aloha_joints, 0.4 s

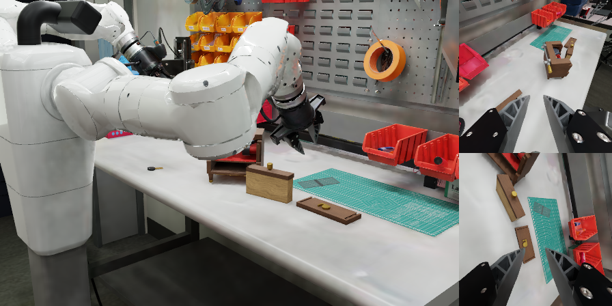R joints 114 -4 -98 -119 19 39 59, 454 -326 172, 59 11 -80, 79 -26 55, 36. L joints 115 28 -116 -90 -77 28 -56, 489 234 222, 34 -57 -74, -86 -51 0, 23. Camera -434 -978 471, 67 69 -28, 72 -70 0
[2.003, 0.489, -2.032, -1.578, -1.342, 0.492, -0.974, 0.28, 1.987, -0.063, -1.708, -2.084, 0.323, 0.681, 1.029, 0.43]

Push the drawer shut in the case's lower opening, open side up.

[2.003, 0.489, -2.032, -1.578, -1.342, 0.492, -0.974, 0.28, 1.455, -0.256, -1.236, -1.995, 0.769, 0.908, 0.792, 0.44]
